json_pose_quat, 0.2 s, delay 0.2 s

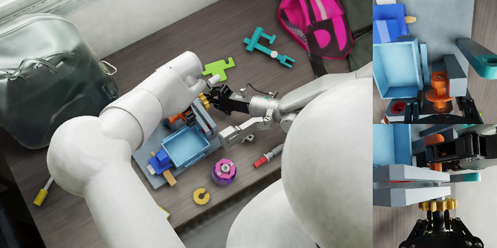R 420 -95 70, 73 50 -47, 52 3 85, 19. L 416 -9 74, -1 -1 -100, 100 5 -1, 56. Camera 52 198 1220, 27 -16 -95, -51 -86 0
{"right": {"position": [0.420, -0.095, 0.070], "rotation": [0.178, 0.501, 0.694, 0.485], "gripper": 0.019}, "left": {"position": [0.416, -0.009, 0.074], "rotation": [0.001, 0.690, 0.723, -0.008], "gripper": 0.056}}

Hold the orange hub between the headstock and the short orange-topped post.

{"right": {"position": [0.418, -0.087, 0.071], "rotation": [0.173, 0.499, 0.697, 0.486], "gripper": 0.000}, "left": {"rotation": [0.002, 0.690, 0.723, -0.008]}}
